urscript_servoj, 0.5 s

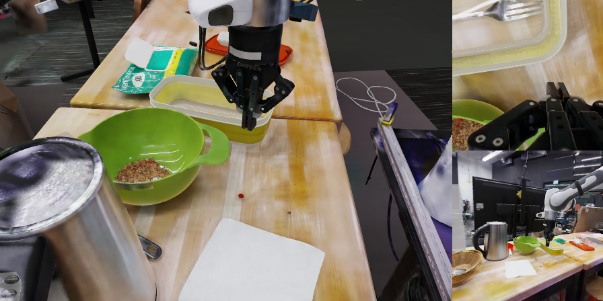R joints 25 -17 -14 -137 -4 122 -53, 449 81 92, 1 2 -100, -91 41 -1, 6. Camera 456 563 439, 5 -76 -65, -100 -6 0
servoj([0.4324, -0.2901, -0.2492, -2.3988, -0.0645, 2.1318, -0.9186])
rq_move(239)

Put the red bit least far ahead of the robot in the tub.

servoj([0.4003, -0.1765, -0.3338, -2.2252, -0.0573, 2.0545, -1.1139])
rq_move(255)
